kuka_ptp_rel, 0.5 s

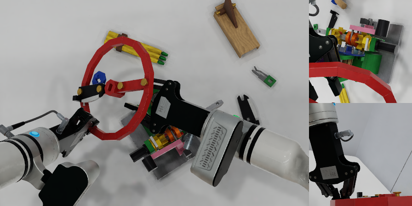R joints 29 99 -145 -89 -42 7 62, 386 68 190, 53 79 -32, 83 -41 37, 33. L joints -14 -117 78 108 -41 -93 -232, 355 157 146, 38 -42 -83, -56 61 -56, 12. Camera 165 64 935, 27 -3 -96, -11 -99 0

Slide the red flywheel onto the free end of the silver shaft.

R: PTP_REL {A1 1.54, A2 4.11, A3 1.85, A4 5.33, A5 -0.86, A6 -1.89, A7 -0.13}
R: GRIP(33.5)
L: GRIP(0.0)
